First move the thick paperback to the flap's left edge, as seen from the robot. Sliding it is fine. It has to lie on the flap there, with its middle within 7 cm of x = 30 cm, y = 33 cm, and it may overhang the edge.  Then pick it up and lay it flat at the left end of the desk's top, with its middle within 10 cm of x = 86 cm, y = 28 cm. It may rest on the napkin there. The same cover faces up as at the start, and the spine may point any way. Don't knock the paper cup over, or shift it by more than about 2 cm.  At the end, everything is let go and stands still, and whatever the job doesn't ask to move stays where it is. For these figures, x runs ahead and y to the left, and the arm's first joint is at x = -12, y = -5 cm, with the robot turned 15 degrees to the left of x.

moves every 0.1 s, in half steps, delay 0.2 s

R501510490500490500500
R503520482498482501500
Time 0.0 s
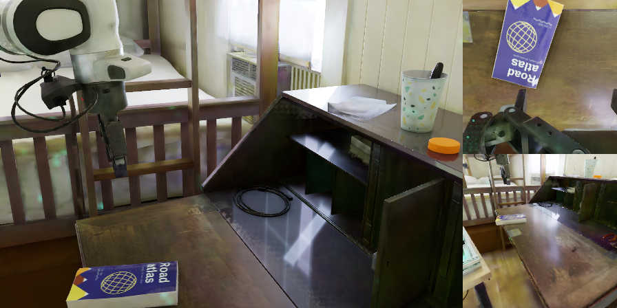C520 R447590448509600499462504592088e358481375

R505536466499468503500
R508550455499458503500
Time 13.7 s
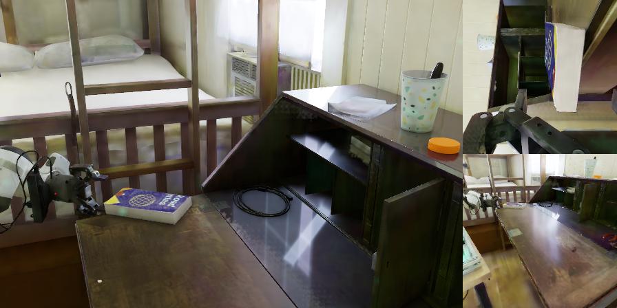C520 R422637526595499468501600500088e349558459

hold
hold
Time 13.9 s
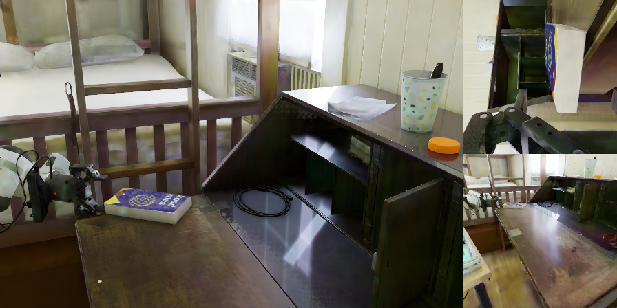C520 R422637525595499468501600500088e349558459

hold
hold
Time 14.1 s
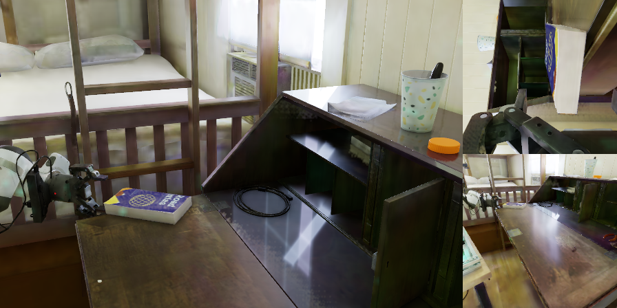C520 R422637525595499468501600500088e349558459

R514500492500502500493
R527500479501504502493
R539498469501506502487
R546496464501508502493
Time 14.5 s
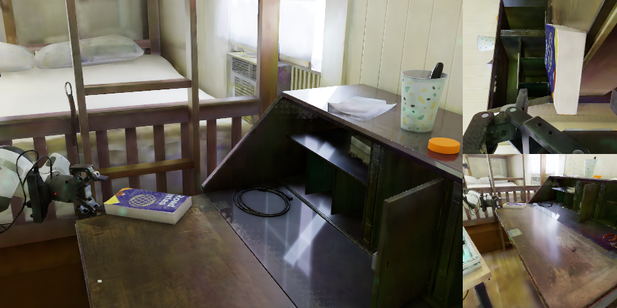C520 R423637525595499468501600499084e349557459

R544496468501506502489
R539496476503504501495
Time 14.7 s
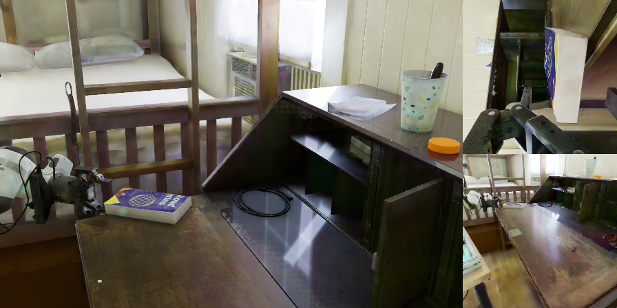C520 R425637522594499466500600499077e349556459

R525496487503500501460
R514494496502498499460
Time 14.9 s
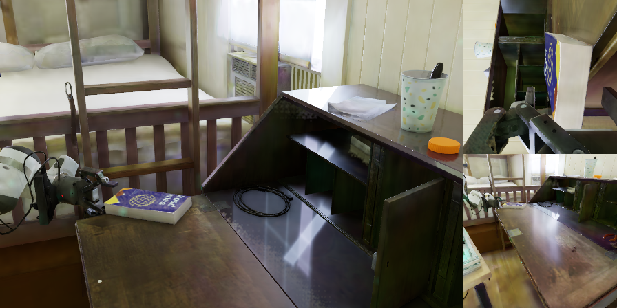C520 R429637520593500464500600499070e351554459

R506492501503498498460
R505492504502498496460
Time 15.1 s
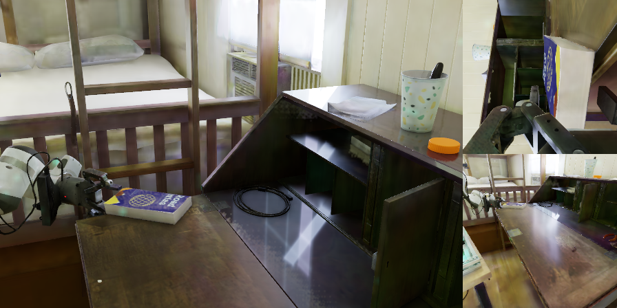C520 R430637519593501464499600499060e351553459

R503494505502498496460
R503494505502498496465
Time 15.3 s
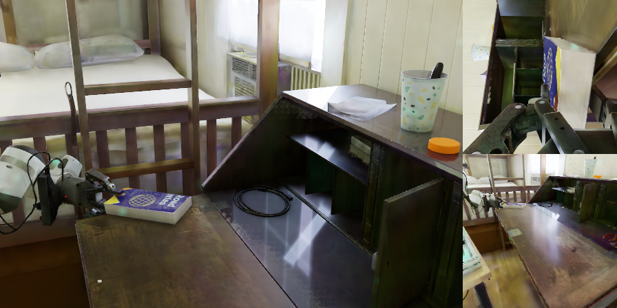C520 R431637518593501464498600499040e351553459

R503494505502498496468
R503494505501498497468
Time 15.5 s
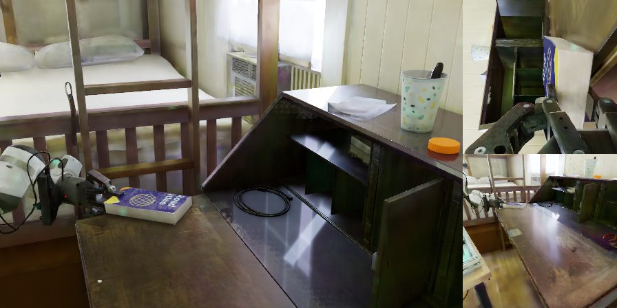C520 R431637518593501464498600499033e351553459

R502494503501498497468
R502494503
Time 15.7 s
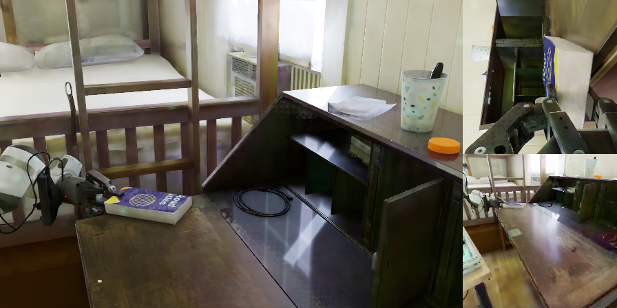C520 R431637518593501464499600500033e351553459

R502494503
R501496502
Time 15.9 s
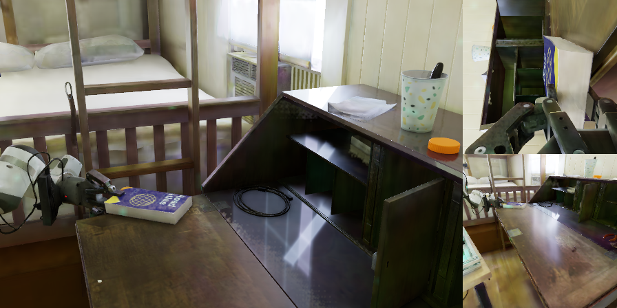C520 R431637518593501464499600500033e351553459

R501496502
R503470501
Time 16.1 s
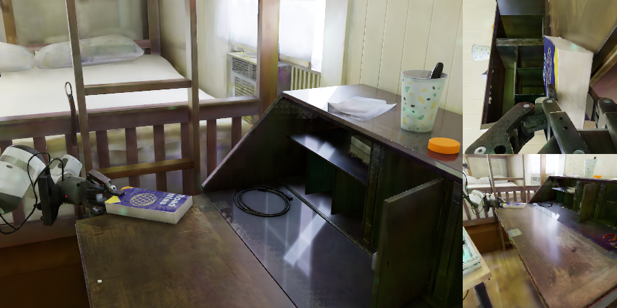C520 R431637519593501464499600500033e351553459

R503446501
R514410501
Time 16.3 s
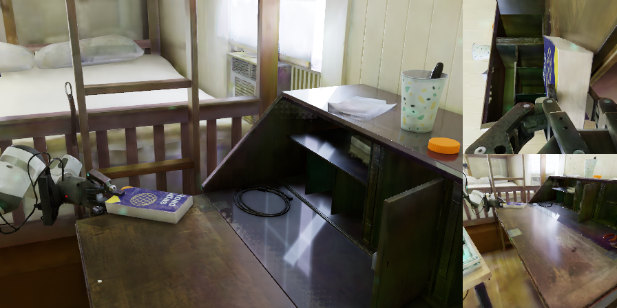C520 R431637519594501465499600500033e351552459

R523382500
R520404497
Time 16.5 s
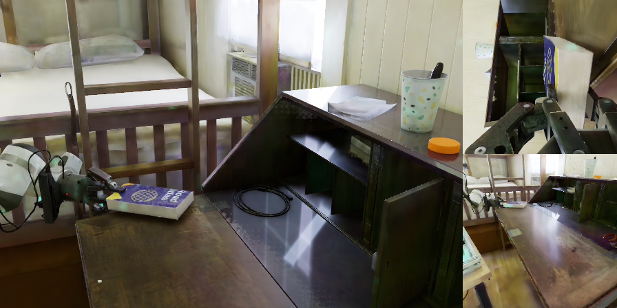C520 R432634520594499465501600501033e351551459

R512438493496502505490
R501474490494502506490
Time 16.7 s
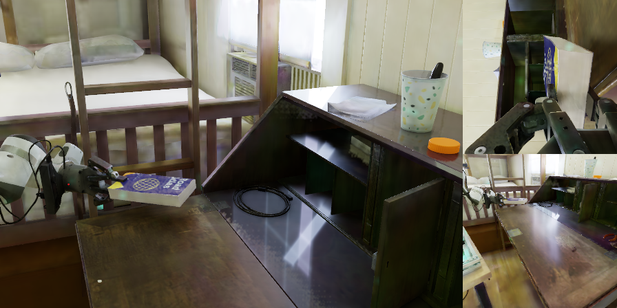C520 R434626521594499466502600502033e351546458

R498496492493500504490
R497502495495500503490
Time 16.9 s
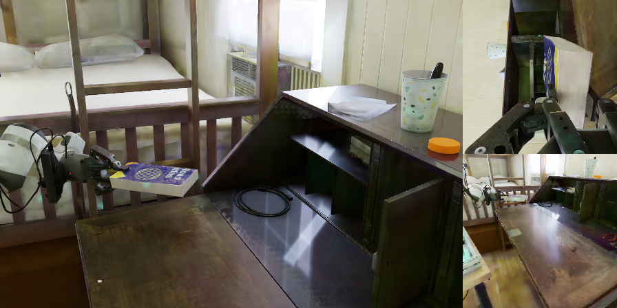C520 R435620520594500465501600503033e351541457

R496502498495500503490
R496498500
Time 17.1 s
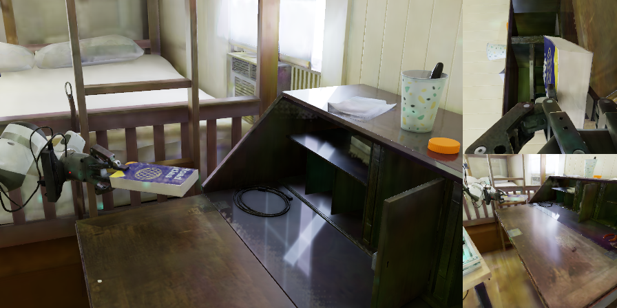C520 R435620520594500465501600502033e351540457

R497496502
R499496503
